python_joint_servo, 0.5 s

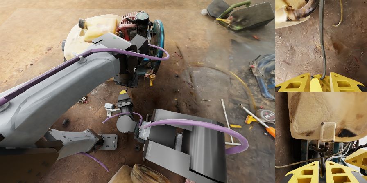R joints 73 108 24 79 60 -90, 237 76 119, 97 23 -5, 3 9 100, 4. L joints -36 92 81 -72 -12 -23, 272 57 164, 22 9 -97, -19 -97 -13, 20. Camera 57 2 557, 39 0 -92, 1 -100 0
right.servo_j([1.274, 1.890, 0.415, 1.382, 1.039, -1.567])
right.gripper.move(0.004)
left.servo_j([-0.620, 1.607, 1.420, -1.257, -0.202, -0.395])
left.gripper.move(0.020)

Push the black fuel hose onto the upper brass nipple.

right.servo_j([1.269, 1.845, 0.417, 1.285, 1.028, -1.495])
right.gripper.move(0.000)
left.servo_j([-0.351, 1.306, 1.239, -1.319, -0.141, -0.242])
left.gripper.move(0.060)
